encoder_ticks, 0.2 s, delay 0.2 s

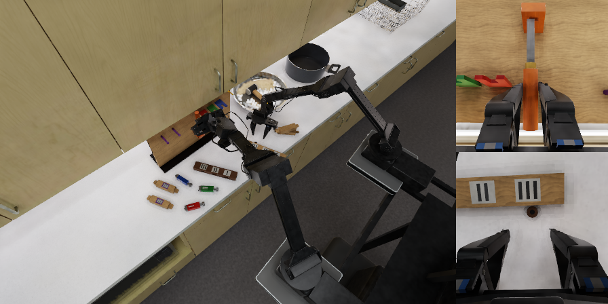R joints 11 55 -14 -156 -56 69, 476 -144 43, -11 32 -94, 96 27 -1, 51. L joints -22 46 -24 27 24 145, 656 74 215, 71 -9 -70, 13 99 1, 18. Camera 85 525 1132, 35 -39 -86, -75 -67 0
2172,2672,1885,274,1415,2835,51,1802,2575,1773,2359,2322,3700,18

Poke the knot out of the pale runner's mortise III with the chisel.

2172,2672,1885,274,1415,2835,50,1807,2574,1772,2364,2318,3696,4
